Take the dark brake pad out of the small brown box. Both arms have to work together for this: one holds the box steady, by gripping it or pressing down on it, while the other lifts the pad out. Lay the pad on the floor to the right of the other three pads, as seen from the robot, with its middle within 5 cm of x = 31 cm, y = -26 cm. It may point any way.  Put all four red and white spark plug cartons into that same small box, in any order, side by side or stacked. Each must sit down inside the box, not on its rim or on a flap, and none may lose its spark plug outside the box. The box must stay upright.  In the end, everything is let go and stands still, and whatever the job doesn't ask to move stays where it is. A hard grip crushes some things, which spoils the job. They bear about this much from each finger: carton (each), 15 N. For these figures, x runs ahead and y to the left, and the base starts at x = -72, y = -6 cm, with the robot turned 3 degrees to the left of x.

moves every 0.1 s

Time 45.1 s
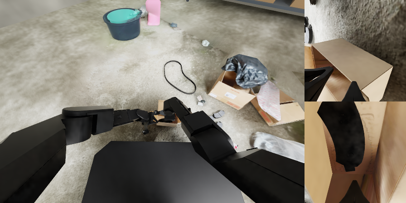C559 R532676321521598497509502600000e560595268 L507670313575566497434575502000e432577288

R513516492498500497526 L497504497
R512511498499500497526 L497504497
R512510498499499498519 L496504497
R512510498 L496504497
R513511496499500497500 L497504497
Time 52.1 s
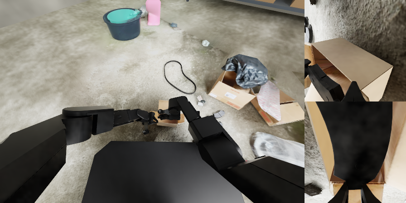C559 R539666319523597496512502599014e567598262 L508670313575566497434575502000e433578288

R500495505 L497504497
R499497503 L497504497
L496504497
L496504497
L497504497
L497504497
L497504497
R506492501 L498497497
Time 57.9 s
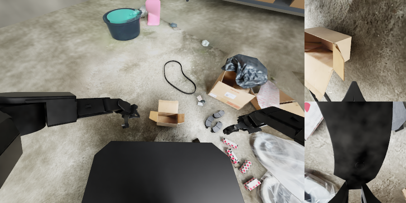C559 R640663300517598502480502598014e634557253 L477652316557582497418557503000e405556289

R510497501
R507498502
R503499502
hold
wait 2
R503512501501499497490
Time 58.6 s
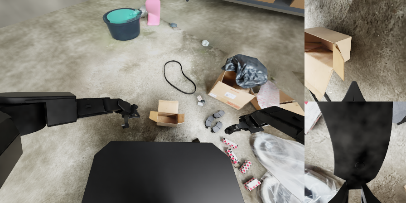C559 R643662301520598503480501598014e633557253 L477652316557582497418557503000e405556289

R506523502501499494490
R505533498500501493490
R493540499500500495490
R492538499500499495490
R498532496499500495490
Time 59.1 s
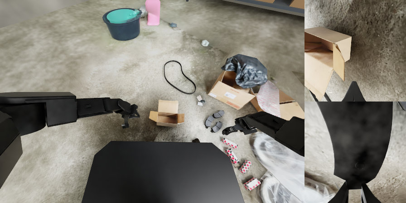C559 R648675302532595507480500598014e625566258 L477652316557582497418557503000e405556289

R501523495499501496490
R501518497
R498517500
R495516500
R493513499499500499490
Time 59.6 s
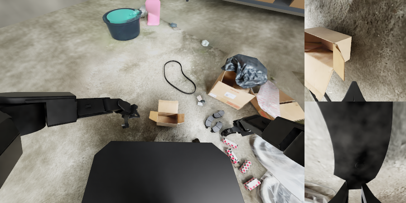C559 R650681302535593506481501598014e618571263 L477652316557582497418557503000e405556289

R494511499
R493512499
R493513499
R493514499
R492513499
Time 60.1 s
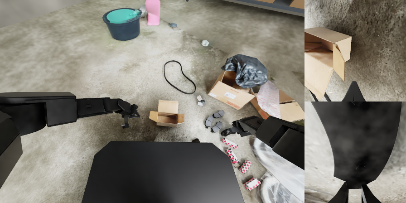C559 R651685301536593506482501598014e614573266 L477652316557582497418557503000e405556289

R491510499
R491507500
R490506501
R490506501
R490506501
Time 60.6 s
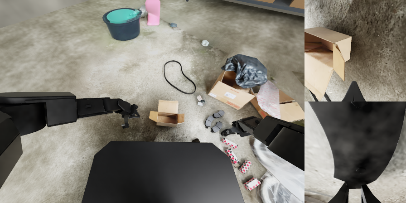C559 R651685301536593505482501598014e612574267 L477652316557582497418557503000e405556289

R490505501
R490505501
R490505501
R491505500
R491505500
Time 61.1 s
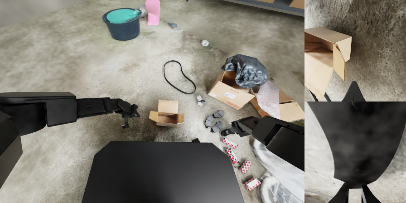C559 R650686302537593506481501598014e612575268 L477652316557582497418557503000e405556289

R494504500
R500501498
R499501498
R499501498
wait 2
R500500501500499501517
R500500501500499501517
R501500500500500500514
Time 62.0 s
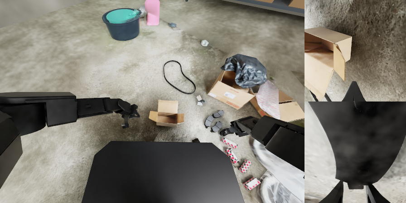C559 R649687302535593506480501598028e611575268 L477652316557582497418557503000e405556289

hold
R502499498
R503499499
R503499500
R506495497
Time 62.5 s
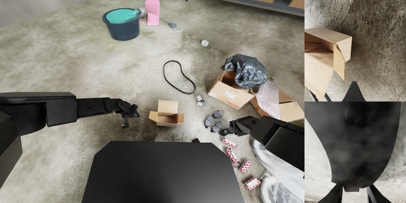C559 R648687303535593506480501598029e612574267 L477652316557582497418557503000e405556289

R505491498
R502483500
R506476498
R497469485500499506540
R484466473499498512540
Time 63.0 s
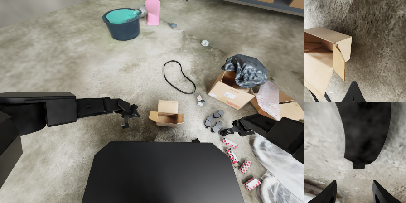C559 R646677298531595504481502598053e624567258 L477652316557582497418557503000e405556289

R475469460498495516540
R470473455498495518537
R466485451497495520525
R468494448496496520510
R475504452496498516500
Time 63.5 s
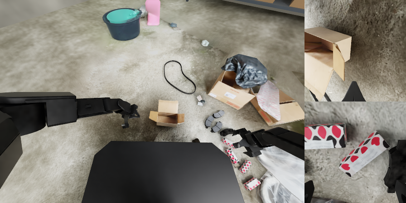C559 R631670275498600500475499597098e638556240 L477652316557582497418557503000e405556289

R481509456496498513500
R485511462496498511500
R489511465495498509500
R499507477496499503500
R506504489
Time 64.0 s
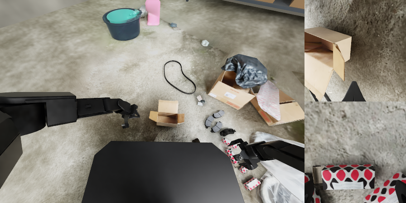C559 R622674262480598496472499596098e638556236 L477652316557582497418557503000e405556289

R509501496
R509501496
R509501496
R506501496
R503501497
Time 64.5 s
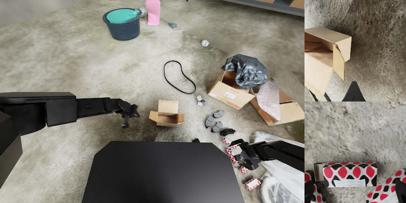C559 R623675262481598495472499596098e638556236 L477652316557582497418557503000e405556289

R501501497
R501501498
hold
hold
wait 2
R504509499
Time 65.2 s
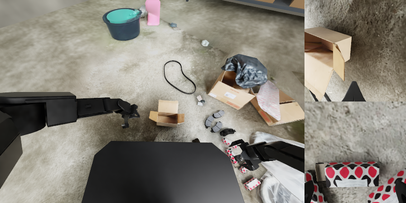C559 R624675261482598495472500596098e638557236 L477652316557582497418557503000e405556289

R507516498500499500500
R506516499
R498515502
R497512505
R498511506501500501500
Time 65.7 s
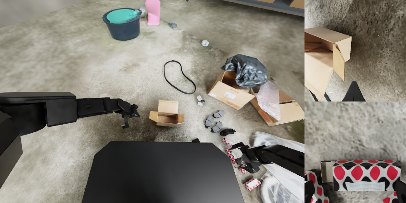C559 R627681258483598493471502596098e635561237 L477652316557582497418557503000e405556289

R497508508
R497507509
R496509509
R496512509
R495515508
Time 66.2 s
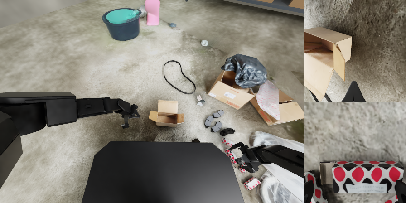C559 R627682258480598493471501596098e635562237 L477652316557582497418557503000e405556289

R496514507
R496513506
R497513506
R497513505
R498513504
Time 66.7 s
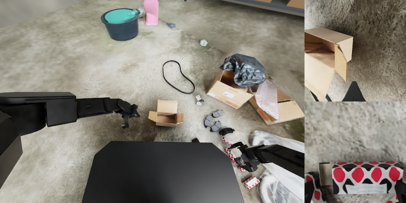C559 R627683259479598494470500596098e634563238 L477652316557582497418557503000e405556289

R498513504
R498512504 B502500506
R499512503 B502500506
R499512502 B502500507
R500512502 B502500508
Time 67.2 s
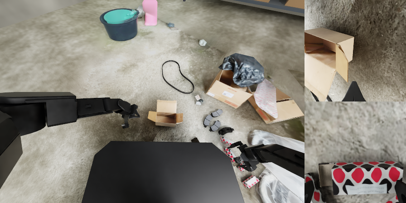C559 R626683260479598495470499595098e634563238 L477652316557582497418557503000e405556289

R500512501 B502500509
R500512501 B502500510
R501512500500501497500 B502500510
R501512500500501497500 B502500511
R501511499499501497500 B502500512
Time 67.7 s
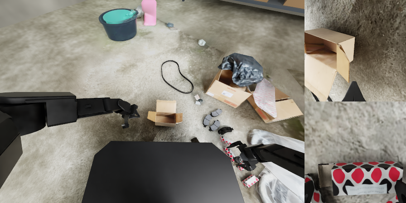C559 R626683261478598496470498595098e634563238 L477652316557582497418557503000e405556289

R502511499499501497500 B502500513
R502511498499501497500 B502500513
R502511498499501497500 B502500514
R503511498499501496500 B502500514
R503511498499501496500 B502500515
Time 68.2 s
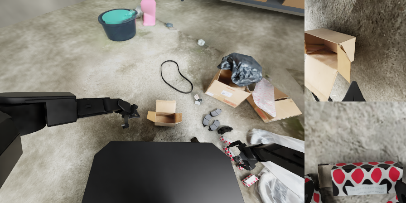C559 R625683261478597496470497595098e634563238 L477652316557582497418557503000e405556289

R503511497499501497500 B502500516
R504510498499501497500 B502500516
R504510498499501496500 B502500517
R504510497499501496500 B502500517
R504510497499501496500 B502500518
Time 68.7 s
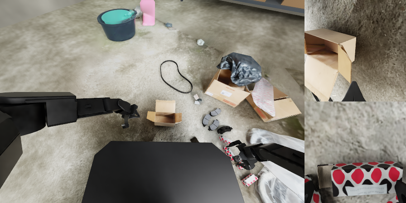C559 R624690260478597496471497596098e632570237 L476658316557582497418557503000e404562288

R504510497499501496500 B502500518
R504510497499501496500 B502500519
R504510497499501496495 B502500519
R504510497499501496495 B502500519
R505510496499501496495 B502500519
R505508495499501496495e495508502 B502500519
R504508495499501497495 B502500514
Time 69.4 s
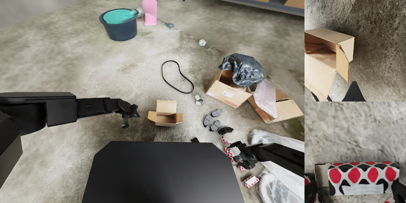C559 R626683261479598495470499595089e633563239 L476652316557582498418557502000e405556288

R502506497500501496495e494509502 B502500509
R499506499500501497495
R497507501500501499495
R498506501500501499495e494510504 L500502499
R498506501500501499495 L501502499
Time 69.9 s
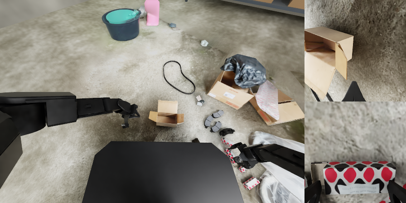C559 R627684261481598495470499595079e633564238 L477651317558582498419558503000e405556289

R498506500e495510503 L500503499
R498506500e496510503 L501503498
R499506500e496510503 L501504498
R498506500e496510503 L502503499
R498506500 L501503498
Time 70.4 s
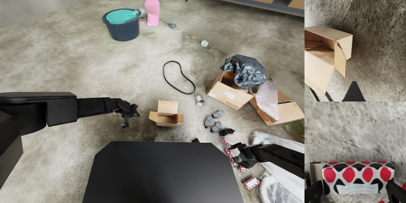C559 R627684261481598496470498595078e633564238 L477652317558582498418558503000e405556289

R498506500 L501502497
R498506500 L500502497
R498498500 L500502498
R498491500
R497475502500500500500
